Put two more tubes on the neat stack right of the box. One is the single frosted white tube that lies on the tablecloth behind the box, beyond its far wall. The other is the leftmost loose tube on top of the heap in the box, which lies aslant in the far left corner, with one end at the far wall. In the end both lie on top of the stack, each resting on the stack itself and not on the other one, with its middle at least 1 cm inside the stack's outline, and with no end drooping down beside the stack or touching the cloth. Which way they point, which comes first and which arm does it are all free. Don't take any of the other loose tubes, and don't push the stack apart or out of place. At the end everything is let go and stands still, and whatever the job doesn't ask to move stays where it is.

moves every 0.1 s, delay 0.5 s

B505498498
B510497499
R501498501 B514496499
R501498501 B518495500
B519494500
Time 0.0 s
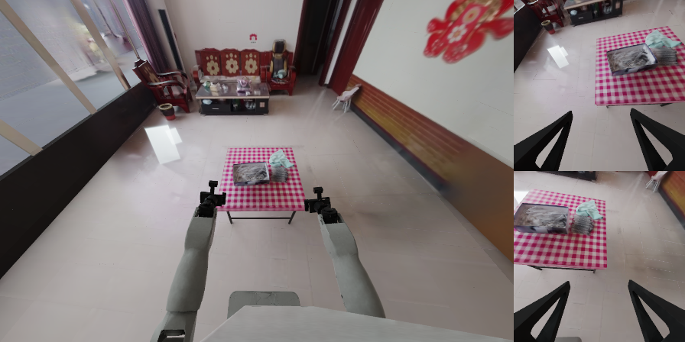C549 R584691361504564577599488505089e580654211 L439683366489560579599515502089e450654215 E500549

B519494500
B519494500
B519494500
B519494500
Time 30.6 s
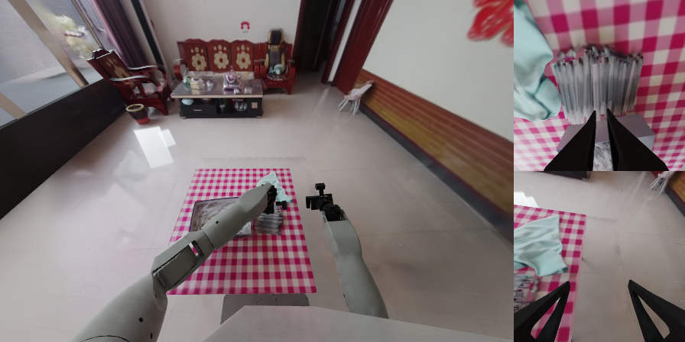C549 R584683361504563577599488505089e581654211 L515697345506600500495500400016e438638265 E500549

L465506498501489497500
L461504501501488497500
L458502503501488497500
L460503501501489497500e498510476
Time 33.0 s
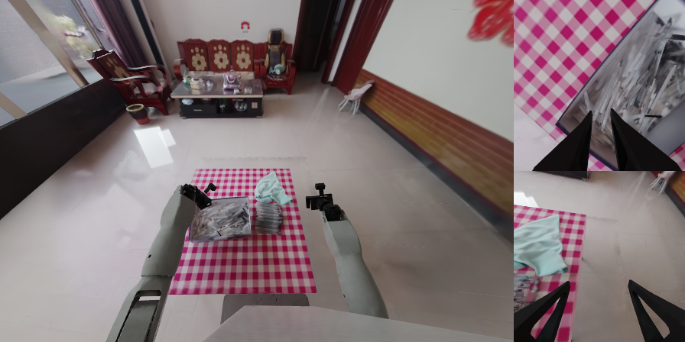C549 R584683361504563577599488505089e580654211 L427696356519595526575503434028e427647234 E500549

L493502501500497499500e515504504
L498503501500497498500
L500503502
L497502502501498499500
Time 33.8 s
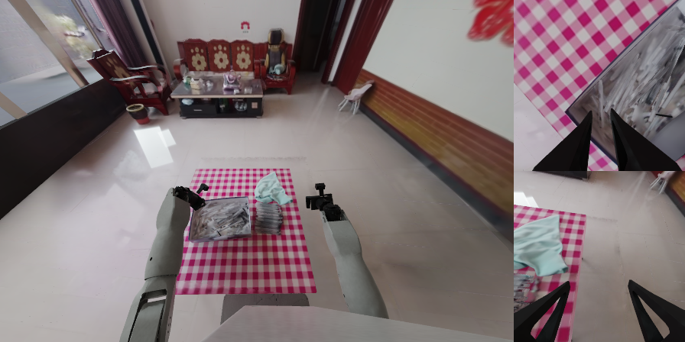C549 R584683361504563577599488505089e580654211 L420698356519594528581501442028e434648235 E500549

L501499502
hold
hold
hold
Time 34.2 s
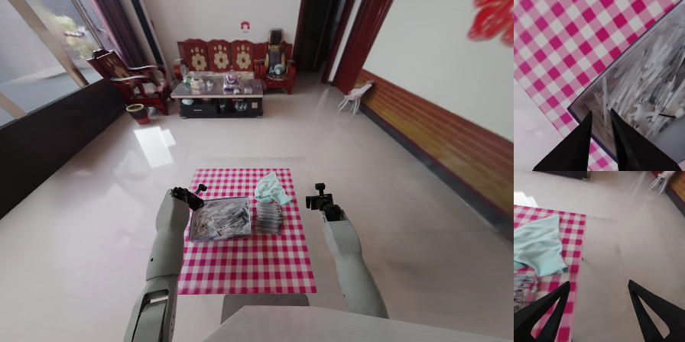C549 R584683361504563577599488505089e580654211 L418698355518594529583501444028e436649235 E500549

hold
hold
L505508504500500500493
L508514509499500500493
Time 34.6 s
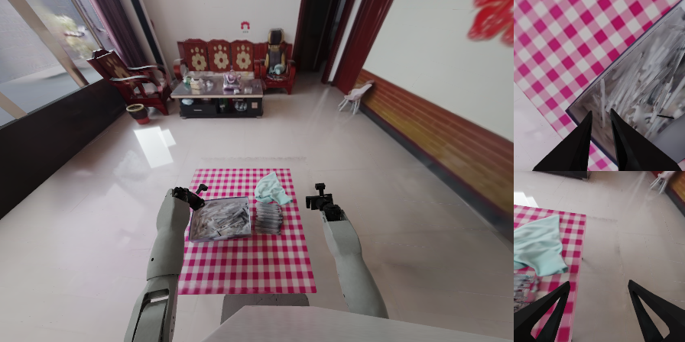C549 R584683361504563577599488505089e580654211 L419698356519594529582501443028e436649235 E500549

L507511507
L506511505
L502511504e515502507
L502513504e516502507
L506510503
L506509501
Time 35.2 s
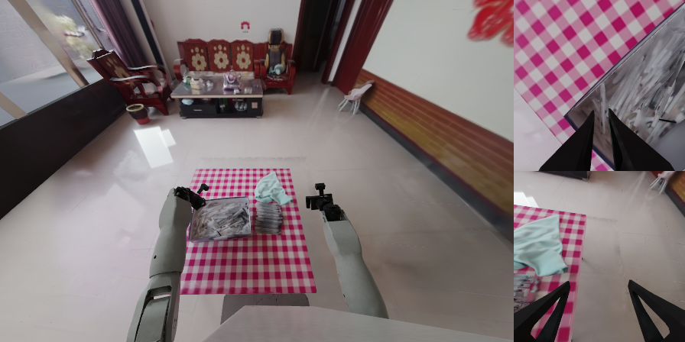C549 R584683361504563577599488505089e580654211 L420701358519594528582500443022e437649237 E500549

L500508500
L499509500
L500510500e508502503
L500509500e510502503
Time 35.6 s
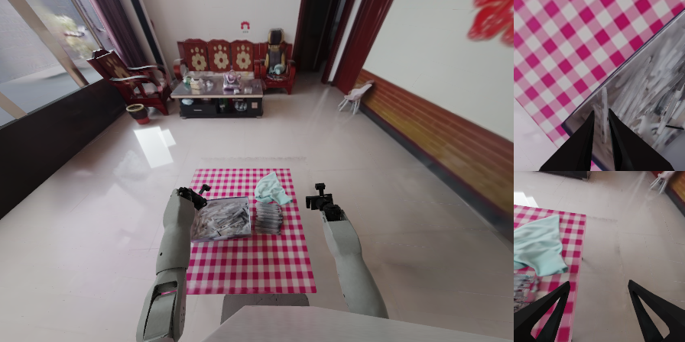C549 R584683361504563577599488505089e580654211 L421704359519594528583501443021e441649240 E500549

L502506500500500500484
L502504500500500500484
L500502500500500500494
L499502500
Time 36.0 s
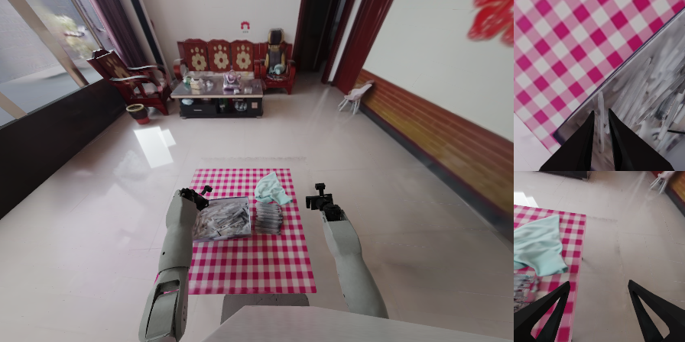C549 R584683361504563577599488505089e580654211 L422707359519594528582501443021e443649240 E500549

hold
L499502500
L499502499
L499502499
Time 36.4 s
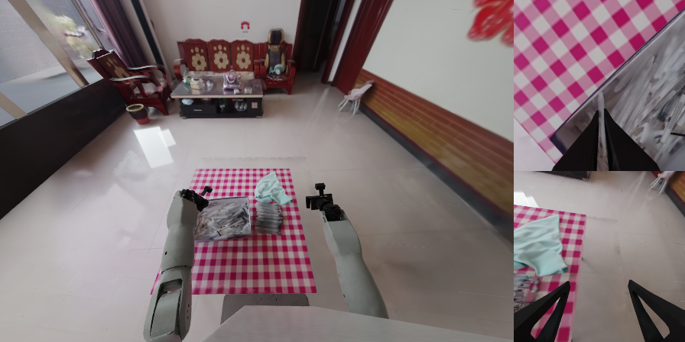C549 R584683361504563577599488505089e580654211 L422708359519594528582500443008e445649241 E500549

L500502499
L499502499
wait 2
L500491498
L501481497
L509469498501502501500
L514463498501504501500
L525476497501509501500
L531491498501512501500e506503496
L531500496500512500500e508503498
L535502496500511499500
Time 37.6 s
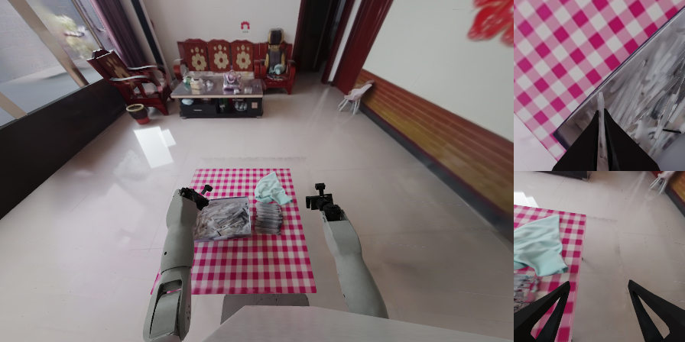C549 R584683361504563577599488505089e580654211 L424703359520594529582500442008e445649241 E500549

L538502497500512500500
L538501498500512500500
L537500499500512500500
L536500500500512500500
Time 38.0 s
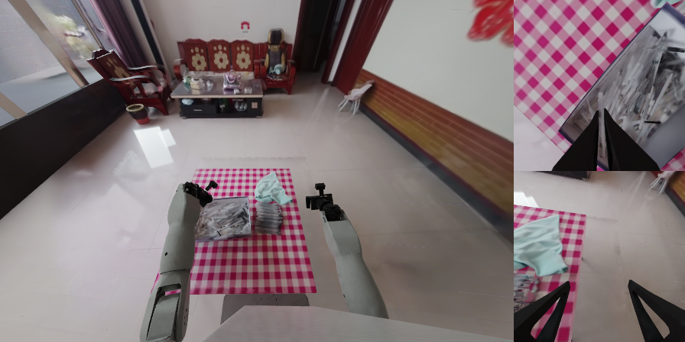C549 R584683361504563577599488505089e580654211 L433694359522594527574502432008e444650239 E500549

L536500500500512500500e496500503
L537499501500512500500e495499505
L535498501501512500500
L528498501501510500500
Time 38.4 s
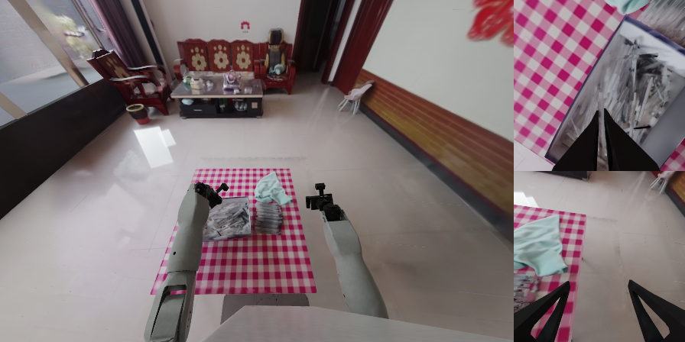C549 R584683361504563577599488505089e580654211 L448696357527594522561501421008e446650238 E500549

L532499500500510500500
L536500500500511500500e499498509
L540499501501511500500e499498510
L536498501501511500500
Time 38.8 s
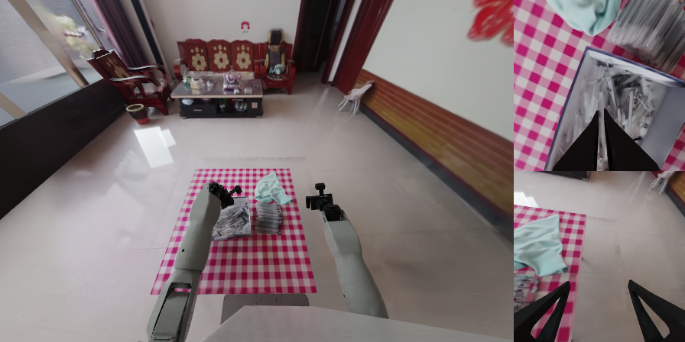C549 R584683361504563577599488505089e580654211 L465697356531594516545500411008e447650239 E500549

L529499503501510501500
L532499503500509500500
L538499501500510499500
L543498500500510499500e506497514
